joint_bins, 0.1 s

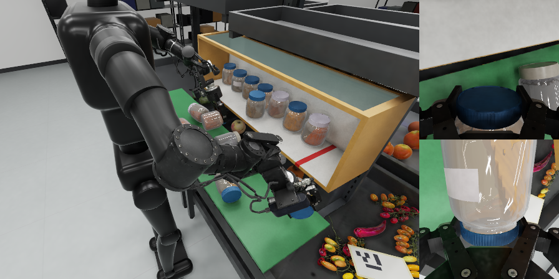R joints 17 -48 51 74 -6 -28 -28, 388 -493 186, 48 -23 -85, 77 -35 53, 69. L joints -61 14 -4 -65 -128 28 -29, 412 80 171, 23 -33 -91, -15 -94 31, 69. Camera -9 -719 769, 31 71 -63, 91 -41 -1

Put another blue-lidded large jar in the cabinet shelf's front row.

127 124 121 143 114 125 135 85 133 140 129 107 141 110 131 83
